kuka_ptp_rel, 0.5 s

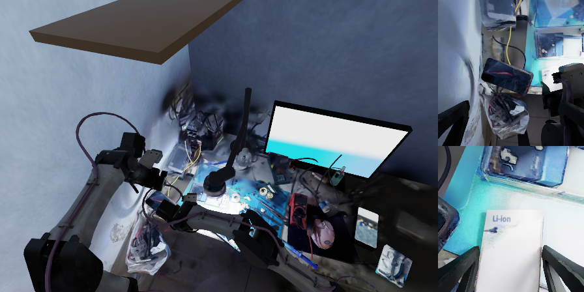R joints 64 149 125 -52 29 60, 310 150 23, 52 -2 -85, 0 -100 2, 63. L joints -4 86 83 -63 5 11, 343 275 240, 39 -11 -91, -26 -96 0, 90. Camera -95 20 879, 69 2 -72, 2 -100 -1

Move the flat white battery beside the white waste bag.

R: PTP_REL {A1 0.00, A2 0.52, A3 0.81, A4 -0.28, A5 0.01, A6 0.00}
R: GRIP(43.2)
